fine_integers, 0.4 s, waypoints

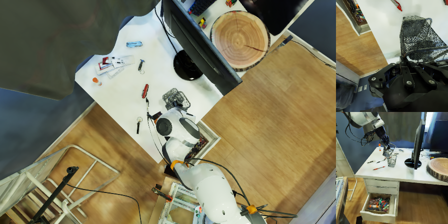R 462 334 241, 39 -18 -91, 61 78 11, 5. Camera 298 366 1474, 10 4 -99, 35 -94 0
46197,33444,24109,9117,25454,-524,471

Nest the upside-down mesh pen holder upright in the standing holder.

48465,36419,24117,7941,23506,-1088,0
